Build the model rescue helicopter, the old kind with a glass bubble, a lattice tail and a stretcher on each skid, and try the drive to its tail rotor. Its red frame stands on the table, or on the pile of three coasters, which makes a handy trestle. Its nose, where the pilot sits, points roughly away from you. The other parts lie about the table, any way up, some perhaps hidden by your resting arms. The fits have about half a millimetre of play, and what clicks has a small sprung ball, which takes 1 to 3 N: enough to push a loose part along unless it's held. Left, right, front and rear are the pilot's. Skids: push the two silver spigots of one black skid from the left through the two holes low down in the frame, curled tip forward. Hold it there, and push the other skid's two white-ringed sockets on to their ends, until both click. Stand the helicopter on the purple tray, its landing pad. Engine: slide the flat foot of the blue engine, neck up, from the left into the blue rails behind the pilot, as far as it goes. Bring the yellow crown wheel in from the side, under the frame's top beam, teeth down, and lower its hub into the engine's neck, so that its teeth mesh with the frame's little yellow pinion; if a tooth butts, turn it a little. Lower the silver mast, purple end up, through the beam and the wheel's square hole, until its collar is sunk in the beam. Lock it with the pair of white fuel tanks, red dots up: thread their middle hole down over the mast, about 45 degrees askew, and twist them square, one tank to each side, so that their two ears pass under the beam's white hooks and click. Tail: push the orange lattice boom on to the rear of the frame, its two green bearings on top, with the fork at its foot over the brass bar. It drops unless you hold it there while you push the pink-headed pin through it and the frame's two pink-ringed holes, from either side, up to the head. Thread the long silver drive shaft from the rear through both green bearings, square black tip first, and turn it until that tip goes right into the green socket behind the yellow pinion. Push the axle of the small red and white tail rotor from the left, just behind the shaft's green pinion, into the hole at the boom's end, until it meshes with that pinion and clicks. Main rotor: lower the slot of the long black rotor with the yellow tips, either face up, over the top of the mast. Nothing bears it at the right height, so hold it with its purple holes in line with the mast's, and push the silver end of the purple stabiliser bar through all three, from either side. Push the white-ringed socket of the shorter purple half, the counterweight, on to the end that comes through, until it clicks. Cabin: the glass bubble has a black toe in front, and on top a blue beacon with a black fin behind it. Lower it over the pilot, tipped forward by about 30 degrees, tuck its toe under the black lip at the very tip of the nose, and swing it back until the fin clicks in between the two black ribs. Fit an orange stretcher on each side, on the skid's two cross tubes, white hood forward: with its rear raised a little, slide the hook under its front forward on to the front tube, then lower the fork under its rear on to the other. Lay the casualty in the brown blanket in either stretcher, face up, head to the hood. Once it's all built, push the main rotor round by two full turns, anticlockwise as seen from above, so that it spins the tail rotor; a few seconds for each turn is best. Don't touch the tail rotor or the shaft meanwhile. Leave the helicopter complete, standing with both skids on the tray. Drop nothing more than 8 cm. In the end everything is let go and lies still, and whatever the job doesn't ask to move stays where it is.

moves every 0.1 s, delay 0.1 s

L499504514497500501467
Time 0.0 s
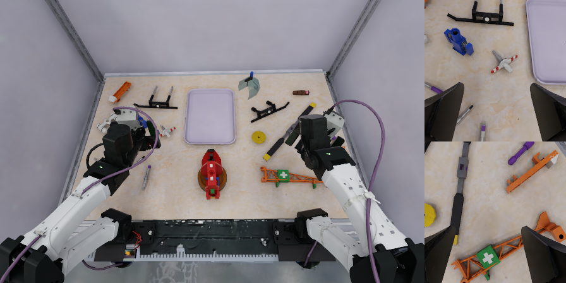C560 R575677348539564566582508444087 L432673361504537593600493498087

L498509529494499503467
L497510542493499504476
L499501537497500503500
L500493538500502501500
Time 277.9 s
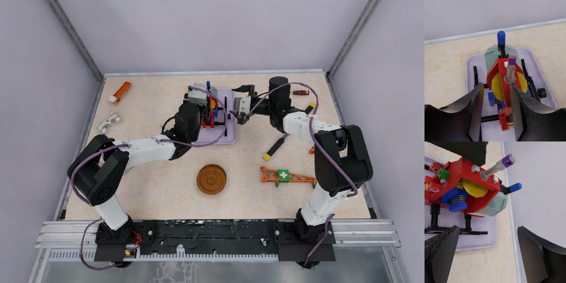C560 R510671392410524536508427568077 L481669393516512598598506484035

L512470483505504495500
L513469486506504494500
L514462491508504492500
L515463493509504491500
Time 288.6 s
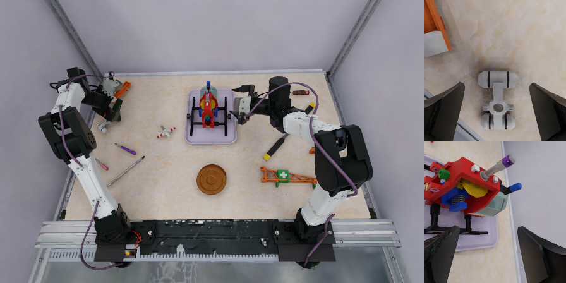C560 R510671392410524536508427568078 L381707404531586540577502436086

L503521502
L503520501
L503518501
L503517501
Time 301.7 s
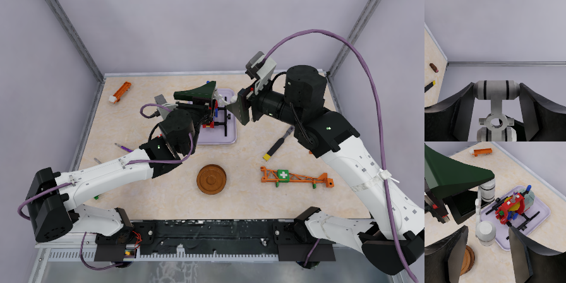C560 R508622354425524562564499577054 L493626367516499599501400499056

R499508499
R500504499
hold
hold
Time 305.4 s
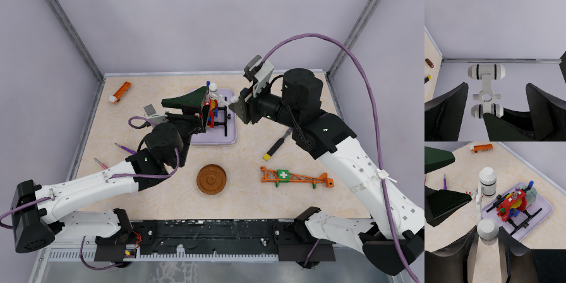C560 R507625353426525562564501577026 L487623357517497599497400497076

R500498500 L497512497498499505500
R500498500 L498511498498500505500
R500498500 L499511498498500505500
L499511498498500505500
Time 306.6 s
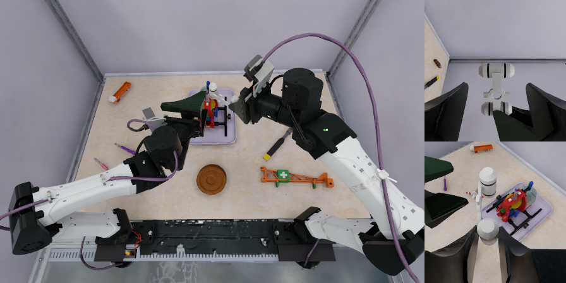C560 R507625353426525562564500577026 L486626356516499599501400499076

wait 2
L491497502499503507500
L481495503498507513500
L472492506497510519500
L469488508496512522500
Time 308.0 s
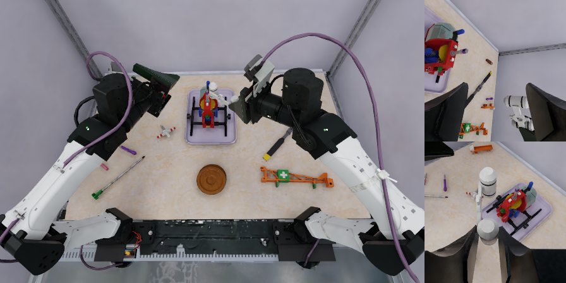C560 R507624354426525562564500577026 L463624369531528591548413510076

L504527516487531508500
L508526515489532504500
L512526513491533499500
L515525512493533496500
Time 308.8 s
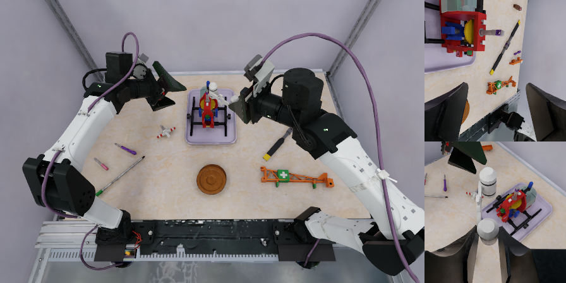C560 R507624354426525562564500577026 L465649381566552554559420505076

L520513508506518491500
L519512509507513492500
L518516508506510494500
R497504506507500496490 L515513506505507495500
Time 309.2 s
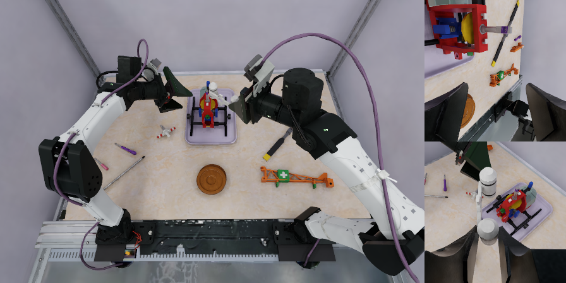C560 R507624354426525562564500577026 L470657383576549544555417497076

R495507511513499491490 L512508504504506496500
R493511516519499487490 L507500503503505496500
R491519520522499484490 L504494503504504496500
R491527523522500482490 L504495503503503496500
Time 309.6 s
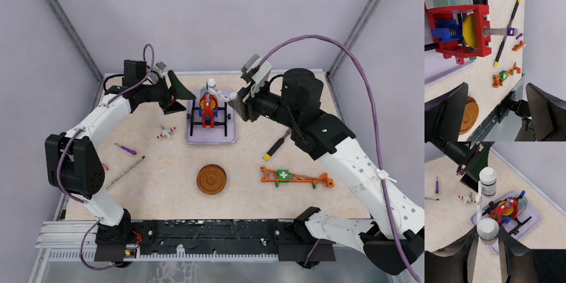C560 R506622355426520564563487577026 L472661384577548542555417494076

R491530525522501481490 L504495503502503496500
R491527526522502481490 L503497502501502497500
R492525526523502481490 L502499501
R492524525523503481490 L500498501
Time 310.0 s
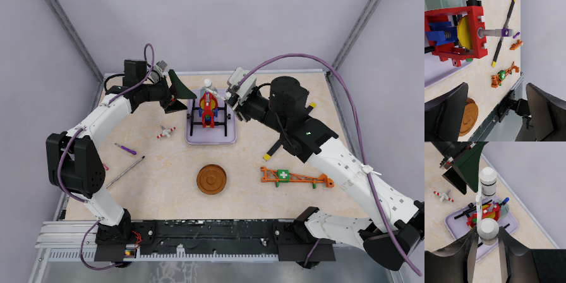C560 R504627361429518568558461571026 L473660384579545541553415491076

R492524525523503481490 L500497501
R492524524523504481490 L499498501
R492524524523504481490 L499498501
R493524523523505480490 L499499501
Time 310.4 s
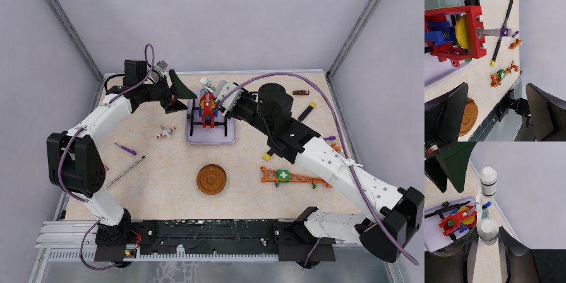C560 R501631367432513572551437559026 L474660384580544540552415491076

R493523523522505480490 L499498501
R493522522522506480490 L499498501
R493522522522507480490
R494523521521507479490
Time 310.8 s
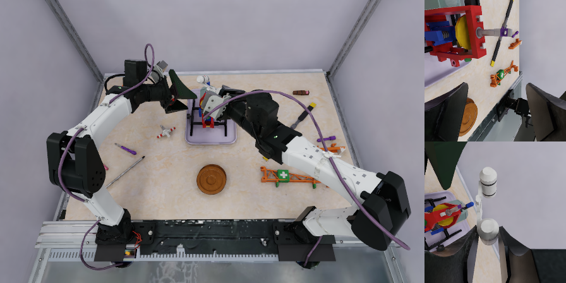C560 R499635374437508577540418542026 L474660384580544540552415491076

R494523520521508479490
R495523520520509479490
R495522519520509479490
R495523519519510478490
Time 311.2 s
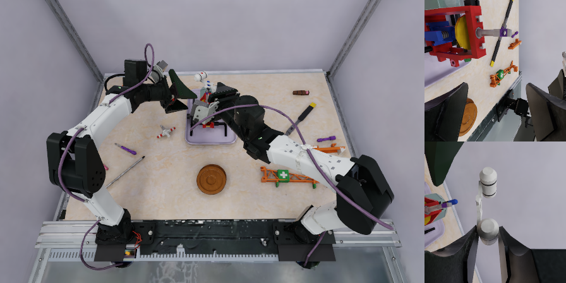C560 R496639381443504582525406522026 L474660384580544541552415491076

R496523518519510478490
R497523518514509482490
R498520516510507488490
R499515514506506493490
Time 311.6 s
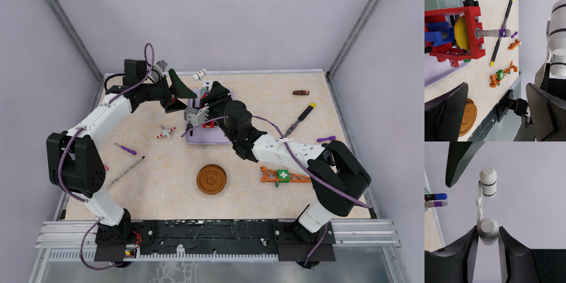C560 R493646387450500586507400505026 L474660384580544541551415491076

R499509512505505496490
R500504509504504498490
R501503506503503500490
R502506504
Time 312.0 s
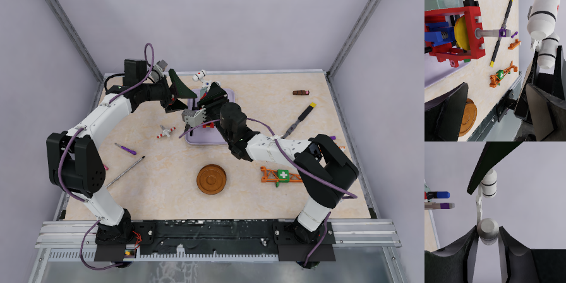C560 R492649390452500588502400501026 L474660384580544541551415491076

R501510503
R501515502
R501519502
R502518501
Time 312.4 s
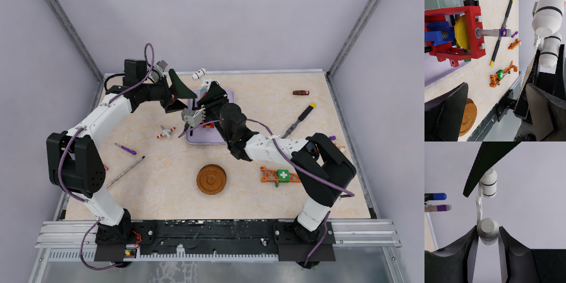C560 R492648390453496588504400498026 L474660384580544540552415491076

R502517501
R502516500
R503517500498501498490
R503517500497501497490
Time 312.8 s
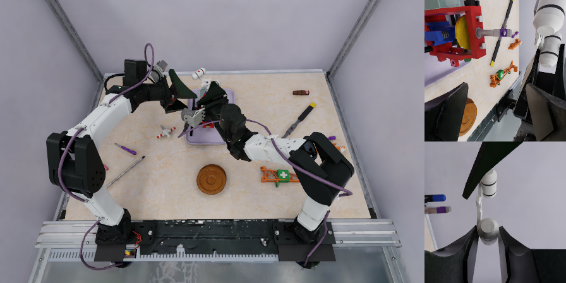C560 R492648390453495588505400497026 L473660384580544541552415491076

R503518500497501497490
R502518499497501497490
R502516499497500498490
R501511499
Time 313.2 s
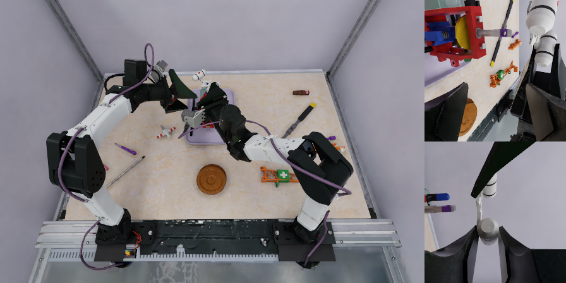C560 R492651390453497588503400499026 L473660384580544541552415491076

R501503500
R500498499
R500498499
R500498500
R500498499
R500498499
R500498499
R500497500
R500497500
R500497500
R500500500
R499503500
R499505499
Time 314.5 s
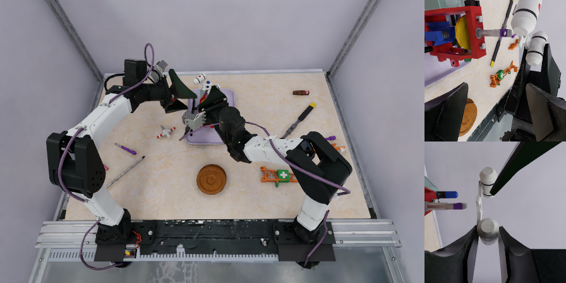C560 R492653390453499588502400500026 L473660384580544541552415491076

R499509500
R499512500500499500490
R498514500
R498514501
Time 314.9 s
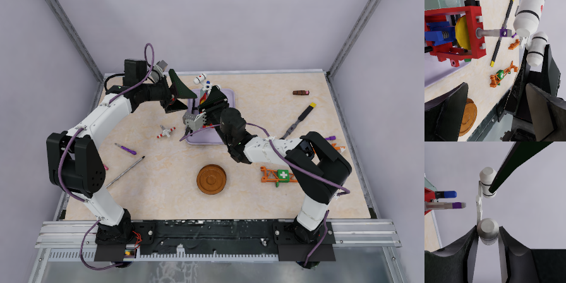C560 R493654390453497588503400499026 L473660384580544541552415491076

R498511501
R498508501
R498507501
R498507501
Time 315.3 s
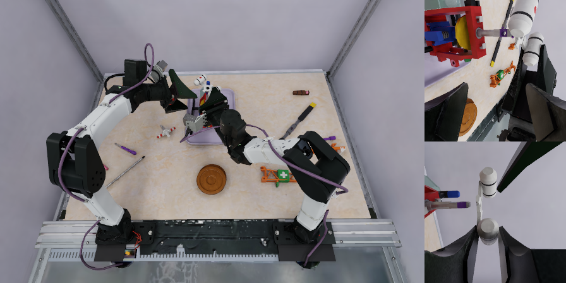C560 R493655390453497588503400499026 L473660384580544541552415491076

R497508501
R498508501
R498507501
R499503500
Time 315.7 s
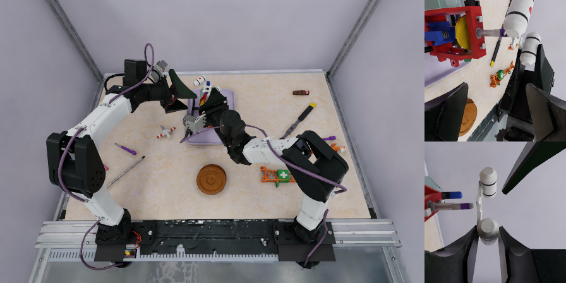C560 R492656390453498588503400499026 L473660384580544541552415491076

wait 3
R501500500
R501502501
R501503501
R501505501
R502506501
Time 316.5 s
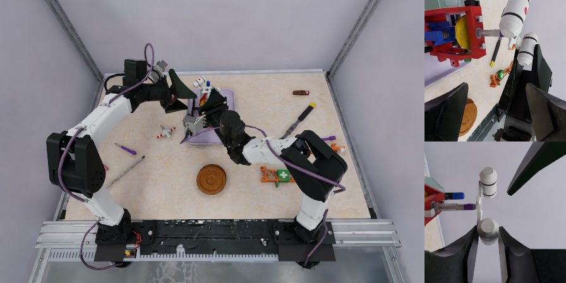C560 R492657390452498588503400499026 L473660384580544541552415491076

R502507501
R502505501
R501503501
R501502501
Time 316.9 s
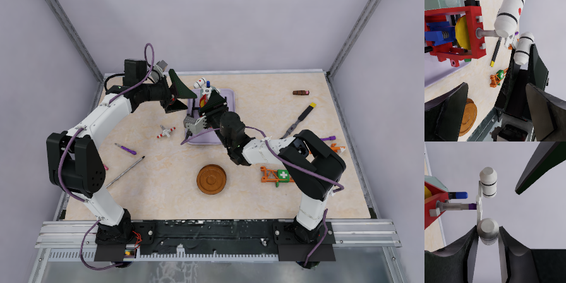C560 R492659390452498588503400499026 L473660384580544541552415491076

hold
hold
hold
R501502501
hold
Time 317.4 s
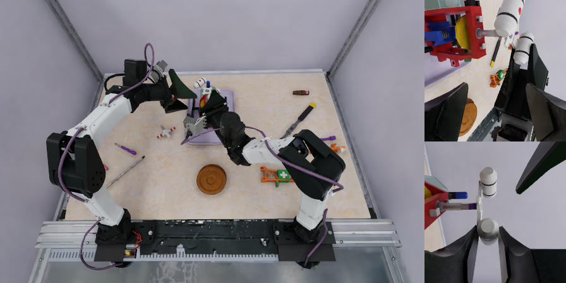C560 R492659390452498588503400499026 L473660384580544541552415491076

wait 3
R500501500
R500503500
R500506500
R500509500
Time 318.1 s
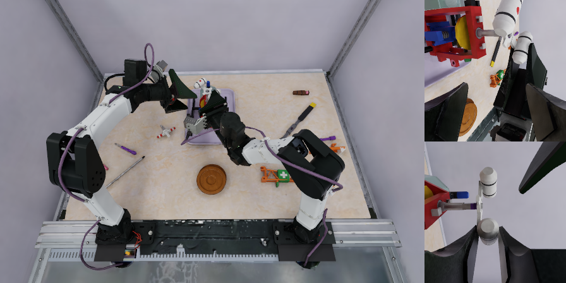C560 R492660390452498588503400499026 L473660384580544541552415491076

R500512500
R500513500
R499514500
R499513500
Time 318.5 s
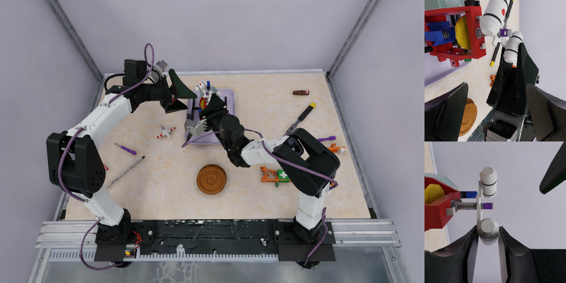C560 R492664390452499588502400500026 L473660384580544541552415491076

R499507500
R500505500
R500503500
R500505500
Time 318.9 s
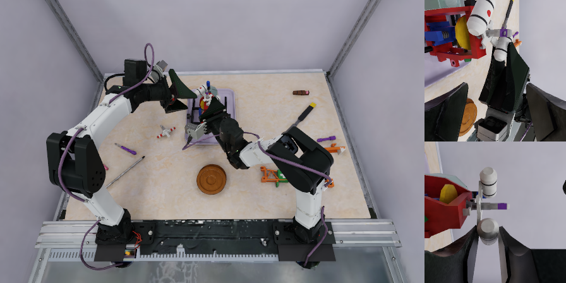C560 R492668390452500588502400500026 L473660384580544541552415491076

R500504500
R500504500
R500503500
R500505500
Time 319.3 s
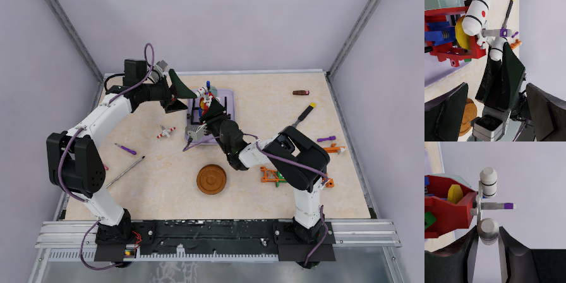C560 R492671390452499588502400500026 L473660384580544541552415491076

R500507500
R500504500
hold
hold
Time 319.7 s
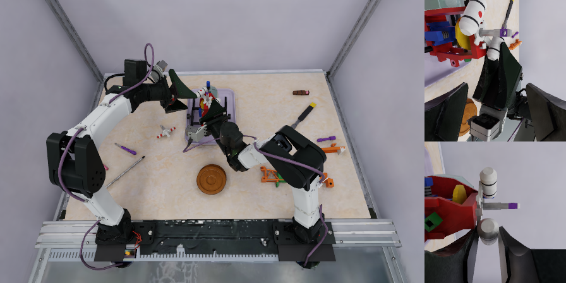C560 R492672390452498588503400499026 L473660384580544541552415491076

hold
R501500501500496500490
R502500501500491499490
R502500502500487499490
R502499502499485499490
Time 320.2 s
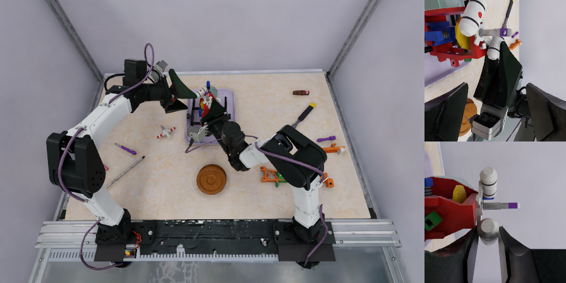C560 R492672390448497586503400499026 L473660384580544541552415491076

R501500501498484498490
R501500501498484498490
R501500501498484498490
R501500501498484498490
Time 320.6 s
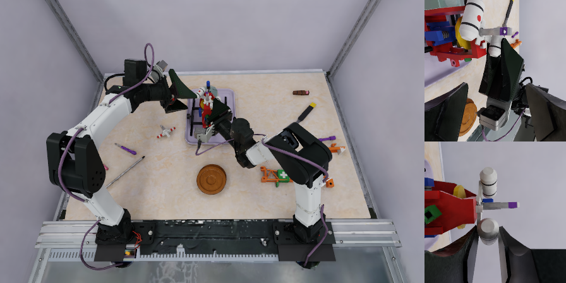C560 R493672391436496577503400498026 L473660384580544541552415491076

R501500501498484498490
R501500501498484498490
R501500501497484498490
R501500502497484498490
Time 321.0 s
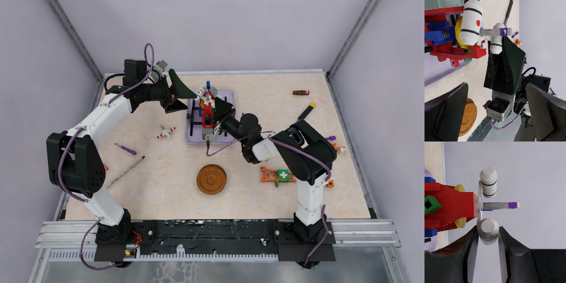C560 R494672392425496566503400498026 L473660384580544541552415491076

R500500502497484498490
R498500503497484498490
R497500504497483499490
R497500505498483499490
